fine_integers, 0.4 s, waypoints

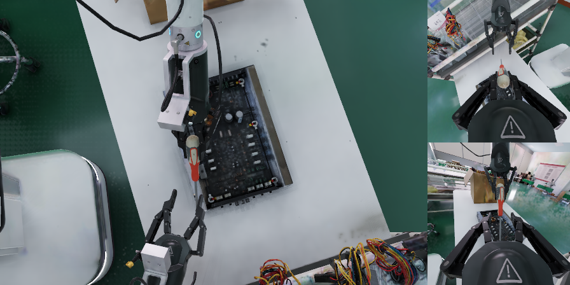R 327 -20 262, 36 91 -19, 92 -31 23, 54. L 351 67 280, -6 -69 -72, -92 32 -23, 28. Camera 371 -97 1354, 2 17 -99, 99 -12 0
32654,-2020,26161,-15488,-13515,-15049,5392,35119,6667,28044,13913,-21421,8077,2808

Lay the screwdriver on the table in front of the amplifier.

34288,2277,25225,-15563,-13377,-15038,4862,35140,6687,28053,13926,-21431,8081,0
